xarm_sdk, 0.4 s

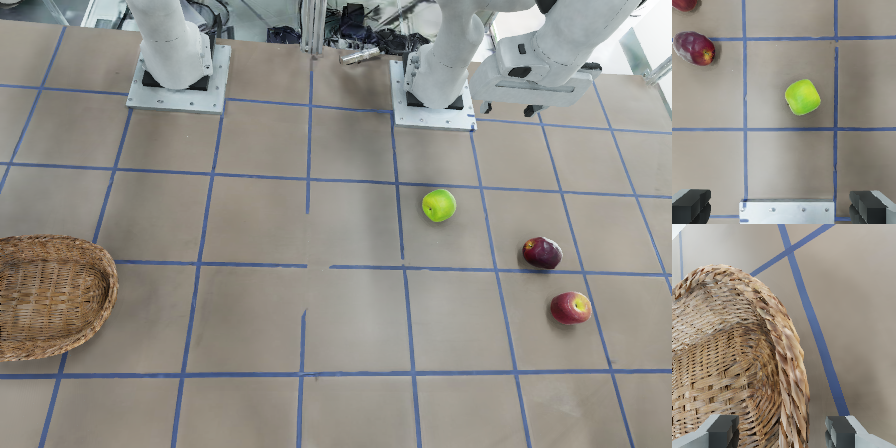R 615 -705 81, 29 39 -87, -23 -86 -46, 49. L 320 380 320, -4 1 -100, -1 -100 -1, 78. Camera 809 -25 847, -40 11 -91, 0 99 12
right.set_servo_cartesian([614.8, -704.6, 81.4, -152.2, -8.9, -19.8])
right.set_gripper_position(529)
left.set_servo_cartesian([320.2, 379.5, 319.5, -179.6, 2.2, -0.4])
left.set_gripper_position(846)

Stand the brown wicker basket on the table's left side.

right.set_servo_cartesian([630.4, -704.3, 60.0, -153.7, -9.8, -19.9])
right.set_gripper_position(63)
left.set_gripper_position(850)
